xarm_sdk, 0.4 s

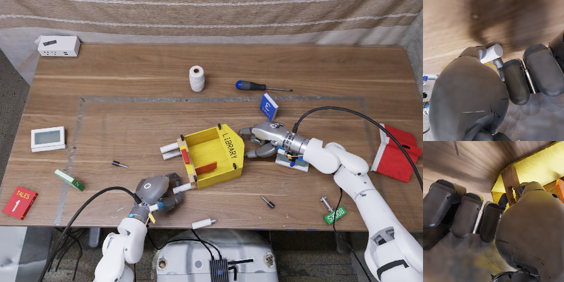R 548 -78 44, -19 67 -71, -96 -27 0, 20, tips -34 -151 231, -31 -177 232, -14 -149 134, 6 -152 126, 27 -156 120. L 419 124 17, 16 -48 -86, 95 32 1, 16, tips -37 154 229, -39 176 229, -9 137 133, 10 139 129, 36 142 125. Camera 108 25 1037, 43 -1 -90, -1 -100 0
right.set_servo_cartesian([548.2, -78.2, 44.0, -179.7, 44.4, -73.9])
right.set_gripper_position(177)
right.move_thumb(-33.6, -150.9, 230.6)
right.move_index(-30.7, -177.2, 231.5)
right.move_middle(-14.3, -149.0, 134.5)
right.move_ring(6.0, -151.6, 125.5)
right.move_little(26.7, -155.6, 120.2)
left.set_servo_cartesian([418.9, 124.4, 17.1, 179.5, 30.2, 108.1])
left.set_gripper_position(141)
left.move_thumb(-37.4, 153.9, 228.8)
left.move_index(-38.7, 176.5, 228.9)
left.move_middle(-9.1, 137.4, 132.6)
left.move_ring(10.2, 139.4, 129.0)
left.move_little(36.1, 142.0, 125.4)

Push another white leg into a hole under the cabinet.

right.set_servo_cartesian([545.4, -75.2, 43.1, -179.8, 44.6, -73.5])
right.set_gripper_position(0)
right.move_thumb(-33.6, -150.7, 230.8)
left.set_servo_cartesian([414.7, 125.7, 17.9, 179.7, 30.8, 107.6])
left.set_gripper_position(314)
left.move_thumb(-41.5, 146.9, 232.1)
left.move_index(-41.6, 183.6, 231.6)
left.move_middle(-9.1, 137.5, 132.5)
left.move_little(36.1, 142.1, 125.4)
